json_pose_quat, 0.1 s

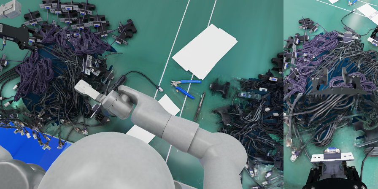R 315 229 51, 8 41 -91, 97 -22 -1, 41. L 442 493 249, 35 -61 -71, -88 -48 -1, 32. Camera 73 -26 1044, 34 12 -93, 32 -95 0
{"right": {"position": [0.315, 0.229, 0.051], "rotation": [0.137, -0.766, -0.608, -0.161], "gripper": 0.041}, "left": {"position": [0.442, 0.493, 0.249], "rotation": [0.189, 0.795, -0.471, 0.332], "gripper": 0.032}}

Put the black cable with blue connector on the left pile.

{"right": {"position": [0.317, 0.225, 0.044], "rotation": [0.123, -0.767, -0.610, -0.158], "gripper": 0.000}, "left": {"position": [0.442, 0.494, 0.249], "rotation": [0.188, 0.796, -0.469, 0.333], "gripper": 0.033}}
